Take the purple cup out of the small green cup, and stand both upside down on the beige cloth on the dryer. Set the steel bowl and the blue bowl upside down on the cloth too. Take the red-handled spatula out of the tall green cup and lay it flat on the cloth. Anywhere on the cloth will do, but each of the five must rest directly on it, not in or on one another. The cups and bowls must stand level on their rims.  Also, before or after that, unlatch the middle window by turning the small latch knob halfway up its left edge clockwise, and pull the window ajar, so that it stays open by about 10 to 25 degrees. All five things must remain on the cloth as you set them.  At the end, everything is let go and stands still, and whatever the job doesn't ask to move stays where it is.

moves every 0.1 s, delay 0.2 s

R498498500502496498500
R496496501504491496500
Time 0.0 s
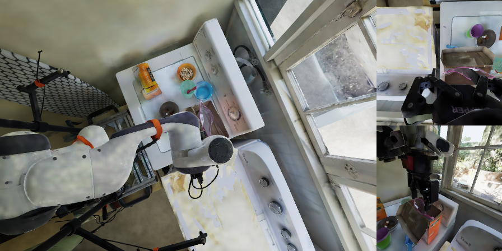C586 R522707238498600497463502593088e410603226

R492492502509483491500
R488488503513477488500
R483487505518472485500
R481487507520468484500
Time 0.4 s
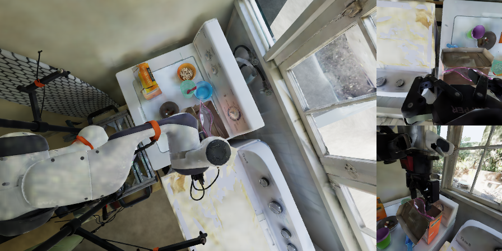C586 R521707238503600501452500588088e406604223

R480494511523465486500
R481500514524463487500
R482510517524462490500
R484518519523461492500
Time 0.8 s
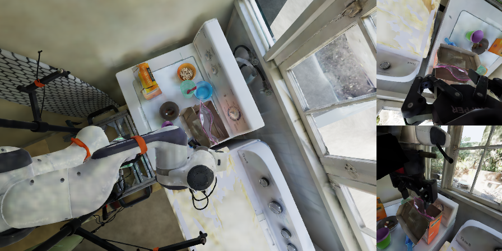C586 R517705239510597520429493570088e398606216

R481527520523461494500
R478532520522461496500
R471537517522461497500
R466540514522461498500
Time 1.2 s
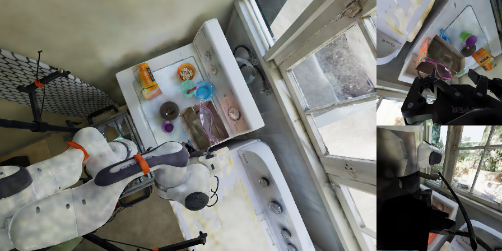C586 R512711243504589545408486536088e398608206

R457547508524464497500
R450552502526467496500
R446558499525475494500
R445561499523482493500
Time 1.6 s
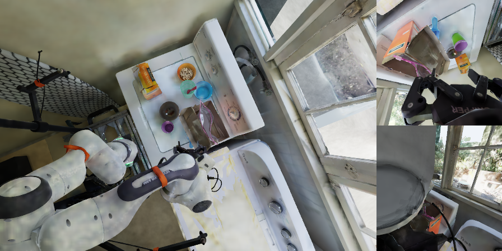C586 R498726247482574565402485490088e410609200

R449559507518489492500
R455556514514494492500
R468547523508498493500
R477539530506499495500
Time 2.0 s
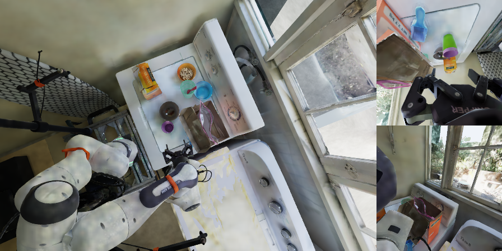C586 R483743246476562574404493474088e420611198

R488526532504500496500
R495518529504500497500e511521469
R500510520503501497500e506516476
R503505512503501498500
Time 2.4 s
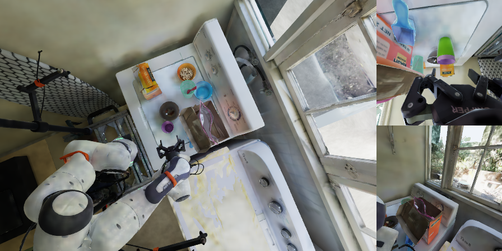C586 R474755253476560576404497472088e426614192

R503502506503501499500
R503501503
R502501502
R503501501
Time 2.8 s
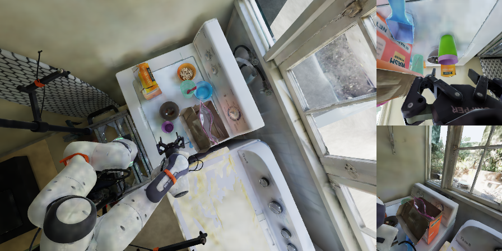C586 R474756256477559577404499473088e427617188

R502501501
R502501501
R502500501
R502500500
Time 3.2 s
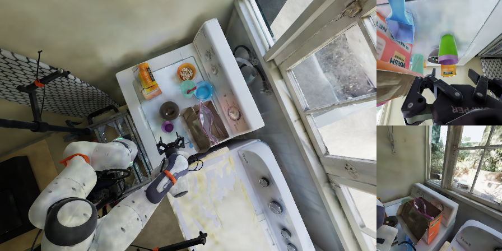C586 R474756257477558578404499473088e427618187

R502499499
hold
hold
hold
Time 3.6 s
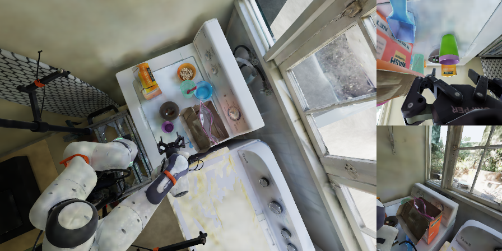C586 R475756257478558578404500473088e427619186

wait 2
R496506508
R494512516
R491520526
R488525535
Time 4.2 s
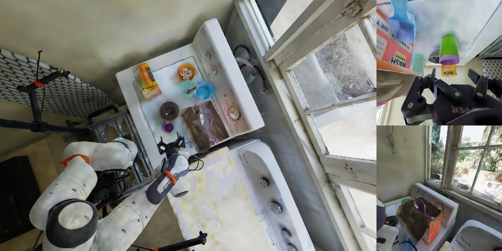C586 R475757257478558578404500473088e428619185

R488524536
R489521535
R492516527e519527479
R494512521501503500500e513523482
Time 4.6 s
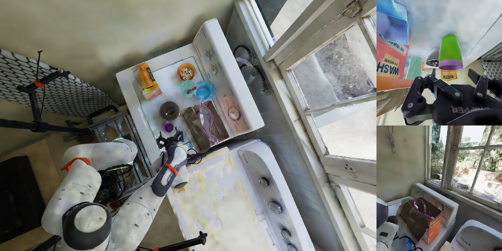C586 R472764266476560577404499471088e436625181

R497507512
R497504507
R498502503
R497502501
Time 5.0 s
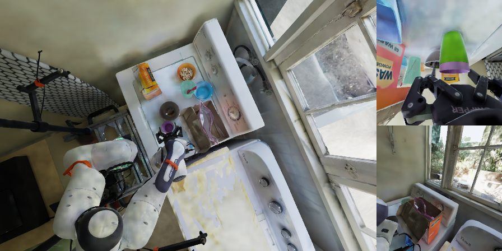C586 R471767271477559578404500472088e440630178

R497502500
R497502500
R497502500
R497501500
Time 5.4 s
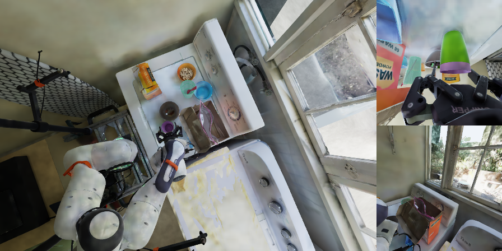C586 R471767271478559578404500473088e440631177

hold
hold
hold
hold
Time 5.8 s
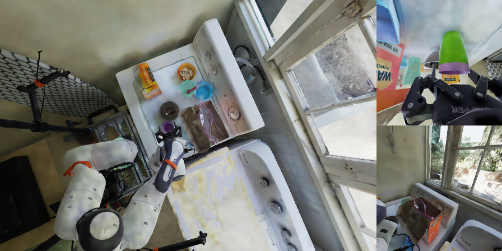C586 R470768272478559578404500473088e440631177

R501499500500500500460
R501499500500500500460
R501499500501500500460
R501499500501500500460
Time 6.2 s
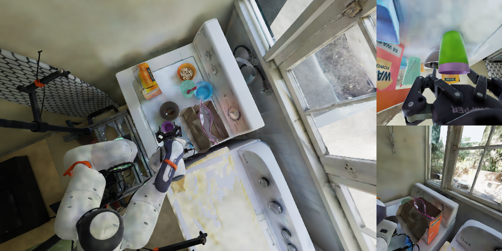C586 R470768272478559578404500473081e440631177

R501499500501500500460
R501499500500500500460
R501499500500500500460
hold
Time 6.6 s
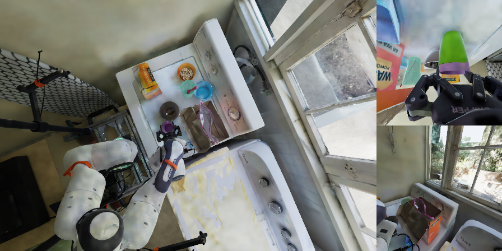C586 R470768272478559578404500473070e440631177

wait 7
R500488500
R500476500
R499478499
R494487496
R490497495
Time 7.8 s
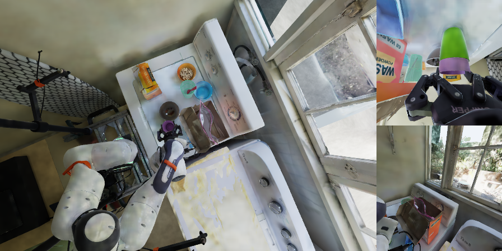C586 R472764272479558579404501473070e438630176

R490501498
R491501499
R492501499
R494501499
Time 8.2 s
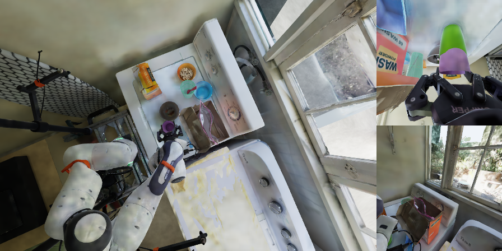C586 R472761272479558579404501473070e434627178

R496501499
R498501499
hold
hold
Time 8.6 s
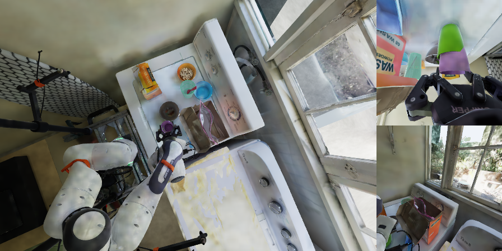C586 R471762271478559578404499473070e434626179

hold
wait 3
R501477502
R500454502
R510443486493499505490
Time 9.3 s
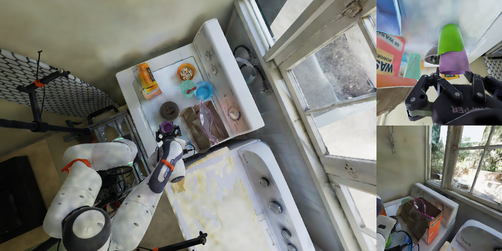C586 R470761272478559578404499473070e433625180

R516444466484499512490
R524458446474503520490
R532470434467507524490
R536482429464513524490
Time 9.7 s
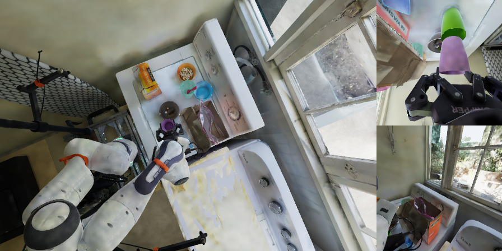C586 R475742269472561574404491472070e420615190

R538489428462517523490
R537496429462520521490
R536500430462523520490
R536505431462525518490
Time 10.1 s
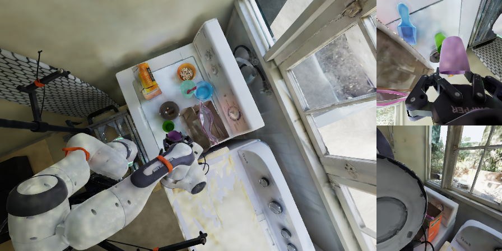C586 R484737254466574558407466489070e417608203

R535508430462526517490
R535511430461526515490
R534513430461527514490
R535517429460527513490
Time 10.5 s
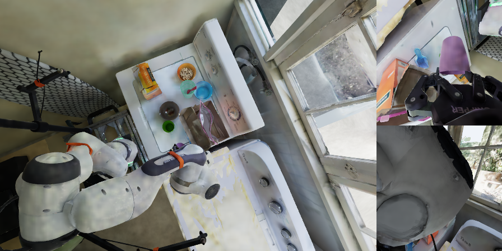C586 R493738237464584541416452525070e425606216

R535519428460528512490
R537525427461529511490e567531574
R538531426461530510490e574544570
R540541425463531510490
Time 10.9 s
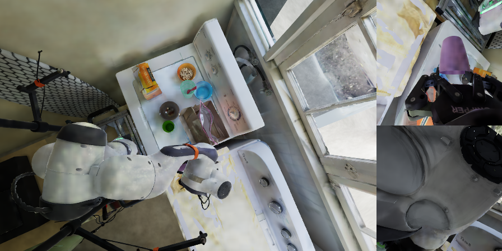C586 R501744221461590520433457561070e438608234

R542550424464532509490
R540555429469530508490
R538557434473528506490
R533552444478524505490
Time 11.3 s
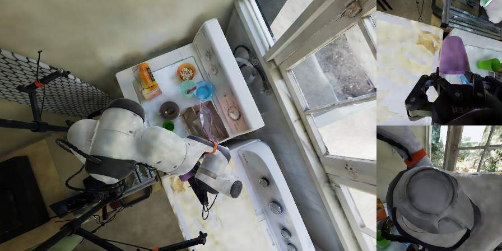C586 R510755203456590504459477588070e458621250

R530545452482522503490
R526537464487517501490e537546486
R523531473491513500490e527535483
R519524482494509499490
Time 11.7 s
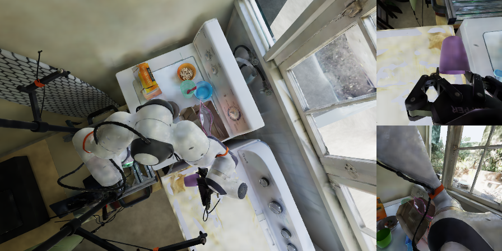C586 R516772190451587496480494598070e476641255

R517520487496507498490
R515515489497505497490
R514513490497504497490
R514510489497504497490
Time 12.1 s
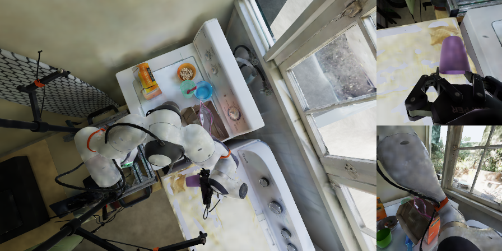C586 R517782187449586496487497599070e482650253

R514509488497503496490
R514507487497503496490
R514506487497503496490
R514502488497503496490
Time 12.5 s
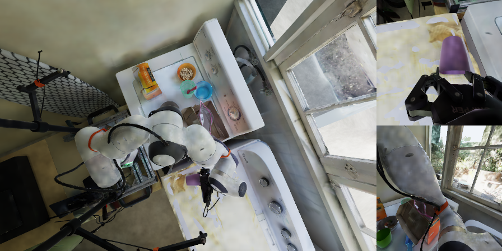C586 R517786187448585496487497599070e484653253

R514500488497503496490
R514500488497503496490
R514500488497503496490
R514499488497503496490
R514499488497503496490
R512500489497503496490
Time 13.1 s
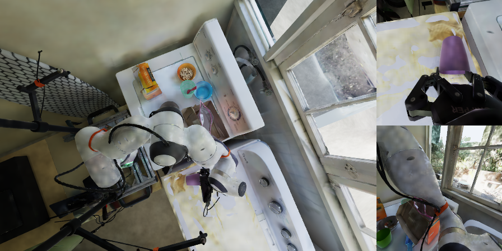C586 R518787187448585496487497599070e484654252

R508500492498502498490
R504500496
R502500499
hold
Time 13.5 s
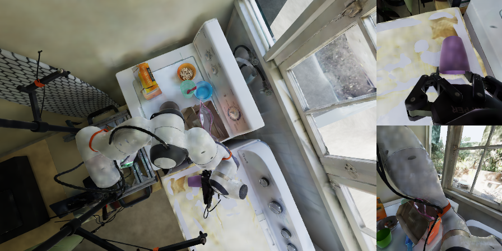C586 R521787184451587496490499600070e485654250

hold
hold
hold
R498499500
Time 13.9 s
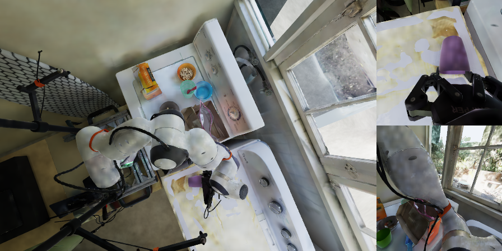C586 R521787184451587496490500600070e485654250

R498499500
R498499500
R498499500
R498499500
R498499500
R498499500
R498499500
R498499500
R498499500
R498499500
R498499500500500500518
R498499500500500500518
R498499500500500500518
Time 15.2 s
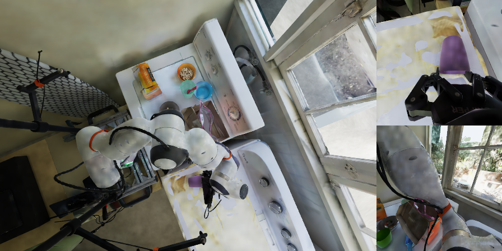C586 R521787184451587495490500599070e485654250

R499499500500500500512
hold
hold
hold
